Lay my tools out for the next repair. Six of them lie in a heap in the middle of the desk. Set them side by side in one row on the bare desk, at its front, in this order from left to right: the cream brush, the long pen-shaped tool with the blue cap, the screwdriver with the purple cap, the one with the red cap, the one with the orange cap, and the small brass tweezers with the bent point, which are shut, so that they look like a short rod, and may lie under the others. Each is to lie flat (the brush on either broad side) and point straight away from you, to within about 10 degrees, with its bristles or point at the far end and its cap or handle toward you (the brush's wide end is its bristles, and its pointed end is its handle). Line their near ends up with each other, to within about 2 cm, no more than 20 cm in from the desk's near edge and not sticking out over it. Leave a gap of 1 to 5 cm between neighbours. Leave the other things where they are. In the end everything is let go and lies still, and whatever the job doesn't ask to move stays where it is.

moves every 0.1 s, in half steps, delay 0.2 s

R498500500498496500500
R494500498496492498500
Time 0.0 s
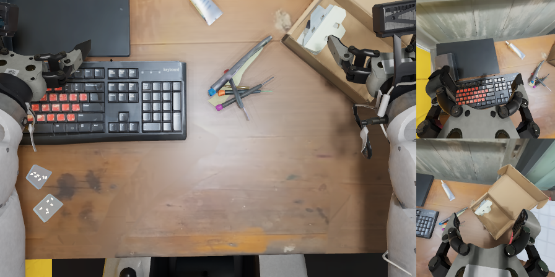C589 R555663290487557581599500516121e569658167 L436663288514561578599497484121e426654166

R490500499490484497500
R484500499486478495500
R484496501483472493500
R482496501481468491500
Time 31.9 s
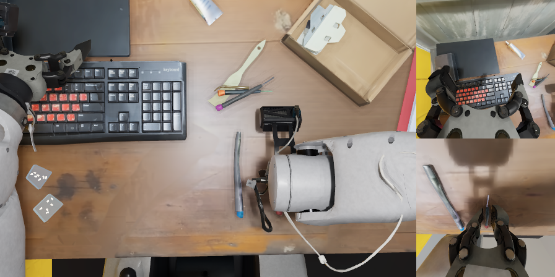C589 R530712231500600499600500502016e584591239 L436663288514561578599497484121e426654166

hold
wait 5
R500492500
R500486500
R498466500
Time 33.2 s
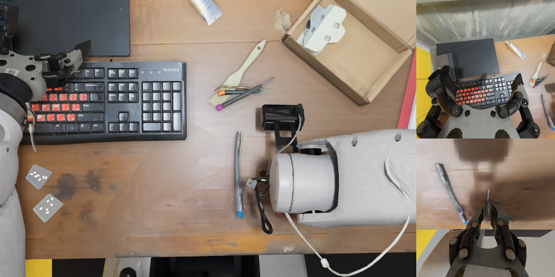C589 R530705232500600498600500499016e583585239 L436663288514561578599497484121e426654166

R469486539502534500500e481494508
R467496543502538500500e471496510
R465498545502536500500
R465500545502536502500
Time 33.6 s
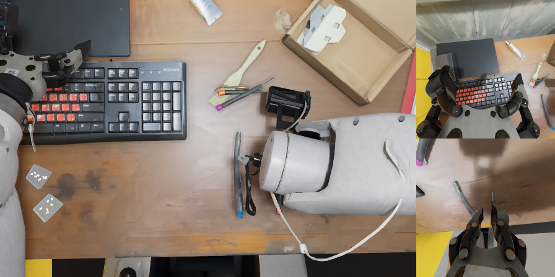C589 R526701238501600499598499478016e581581240 L436663288514561578599497484121e426654166

R465502541500536502500
R465502539500536500500e467504511
R465500541502536500500e463500511
R467500543502536500500
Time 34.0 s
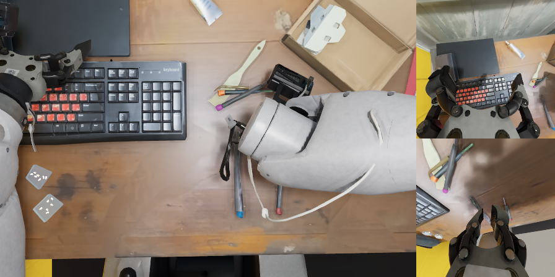C589 R520701246500600499588499453016e577583242 L436663288514561578599497484121e426654166

R465500545502536500500
R465500541500536500500
R463500539500536502500
R465506541500536502500
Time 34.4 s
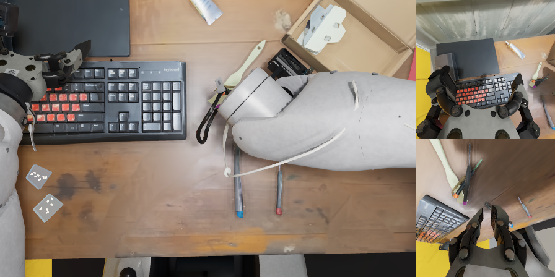C589 R514701255501600500572499431016e570584243 L436663288514561578599497484121e426654166

R469512539500534500500
R480510522500520500500
R485516511500512500500
R487524509500512500500
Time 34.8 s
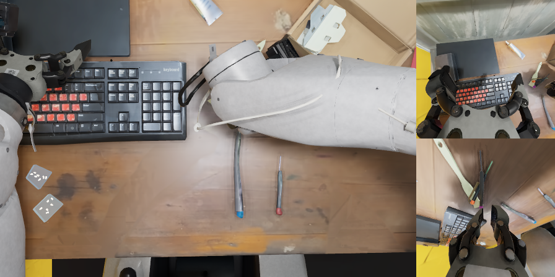C589 R508702263500600500553500415016e565588244 L436663288514561578599497484121e426654166

R487526511500512500500
R492522503500506500500
R496518498e502524498
R498518498e504524498
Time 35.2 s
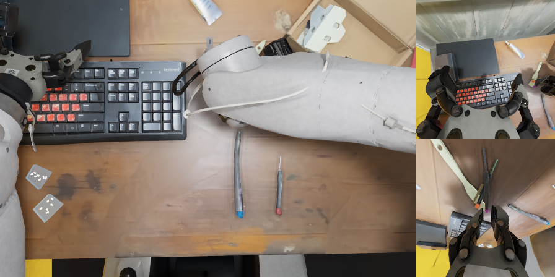C589 R506706265501600500546500411016e563591244 L436663288514561578599497484121e426654166

R498518498
R500514498
R498512496
R498514498
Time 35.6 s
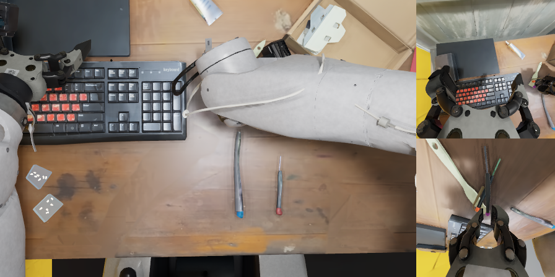C589 R506709266501600500546500411016e562595244 L436663288514561578599497484121e426654166

R500510498
R500504496
R500502496
hold
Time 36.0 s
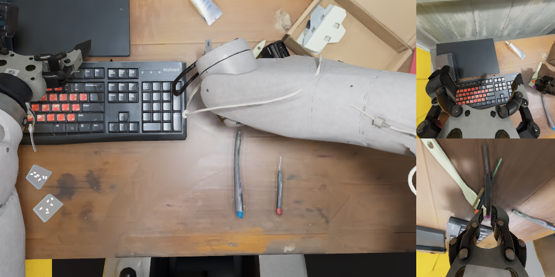C589 R505711266501600500546500411016e562596244 L436663288514561578599497484121e426654166

hold
hold
hold
hold
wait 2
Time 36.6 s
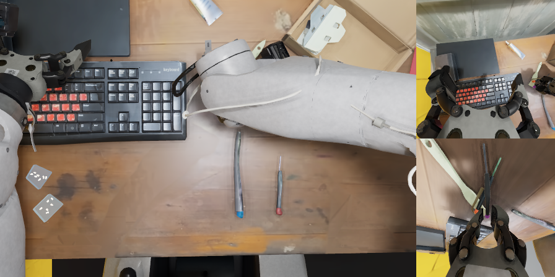C589 R505711265501600500546500411016e562596244 L436663288514561578599497484121e426654166

R500500500500502500484
R500500500500502500484
R500500500500500500493
R500500500500500500494
R500500500500500500494
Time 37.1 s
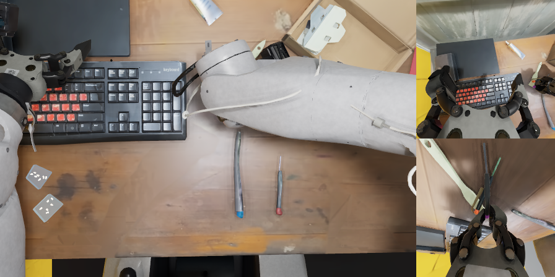C589 R505711265501600500546500411008e562596244 L436663288514561578599497484121e426654166

R500498500
R500496500
R500484500
R500474502
R498460506
R500452506
R500458506
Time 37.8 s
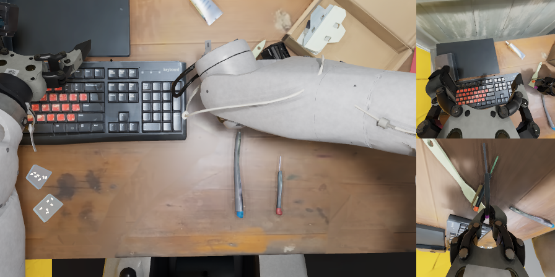C589 R505708265501600500546499411008e563594244 L436663288514561578599497484121e426654166

R500470506
R500486504e512502499
R498494504e510508499
hold
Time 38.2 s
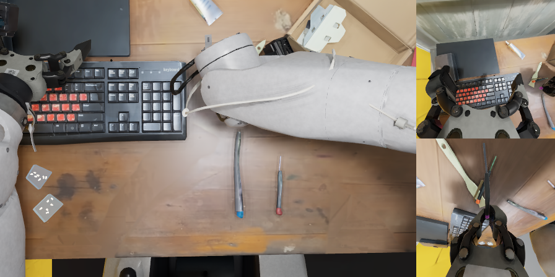C589 R505701265501600500546500411008e564590244 L436663288514561578599497484121e426654166

hold
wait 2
R504500494500496500494
R505500486500492500494
R511500465498480502494
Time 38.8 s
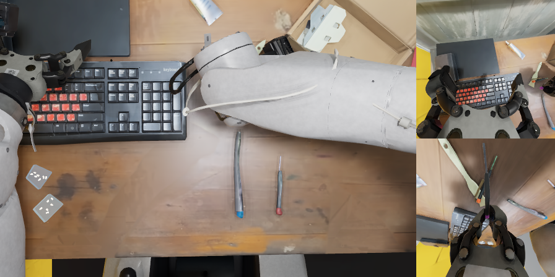C589 R505701265501600500546500411008e566591244 L436663288514561578599497484121e426654166

R516498453498470500494
R521498442498464500494
R521498438500460500494
R525500434498460500494
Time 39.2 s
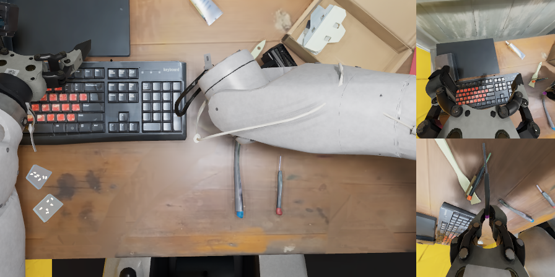C589 R507701258500600500560500420008e569590244 L436663288514561578599497484121e426654166

R523500432498460500494e526496494
R523500434498460500494
R521500432498460500494
R523500432498462500494
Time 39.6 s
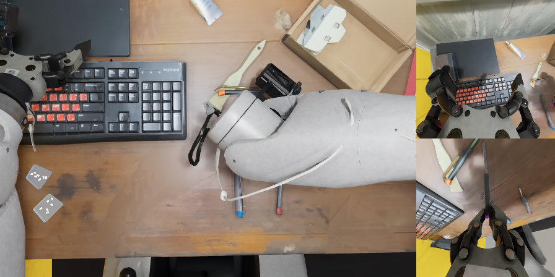C589 R511701246500600500581500441008e573588243 L436663288514561578599497484121e426654166

R523498432498462500494
R525498432496460500494e496478500
R523500432496460500494e486474503
R523506438500460498494
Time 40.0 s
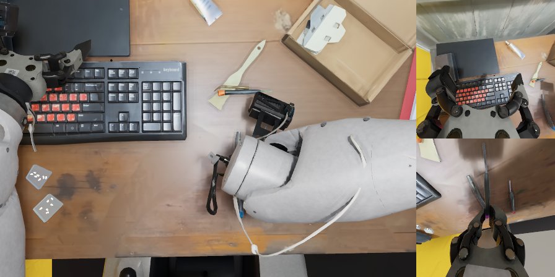C589 R515701233499600499594500466008e576587242 L436663288514561578599497484121e426654166

R519512440500464498494
R513510459498478498494
R510518471498486498494
R506526479500486500494e472504506
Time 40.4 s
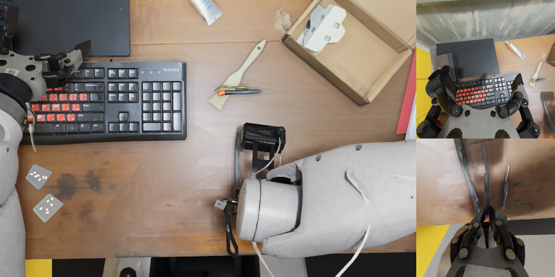C589 R519702222500600498600500490008e573584243 L436663288514561578599497484121e426654166

R508528477498488500494e468504507
R507524487498492498494
R504522498
R500520498
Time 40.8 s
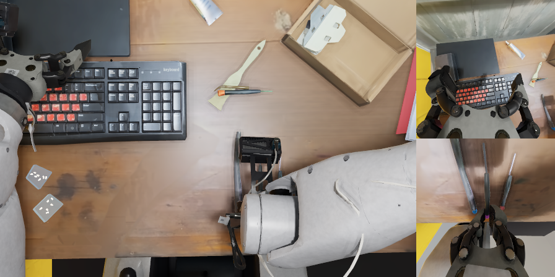C589 R520706218500600498600500499008e569586244 L436663288514561578599497484121e426654166

R502516498
R500514498
R500516498
R500516498
